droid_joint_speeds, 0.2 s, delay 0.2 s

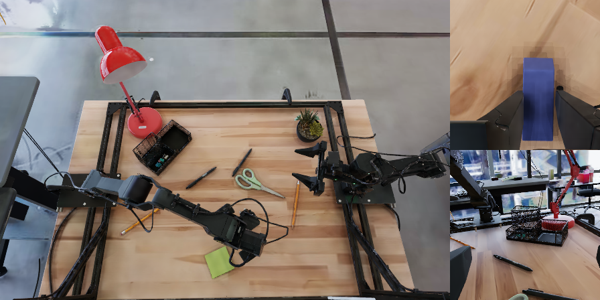R joints 9 1 1 2 23 3, 30 -220 192, 24 97 1, 97 -24 -7, 80. L joints -22 142 121 -57 -16 -52, -154 -46 24, 18 -28 -94, -85 -53 0, 18. Camera -305 23 1026, 42 -2 -91, -2 -100 1

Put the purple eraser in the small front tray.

[0.00, 0.00, 0.00, 0.00, 0.00, 0.00, 0.00, 0.00, 0.02, 0.09, -0.06, 0.00, 0.00, 1.00]
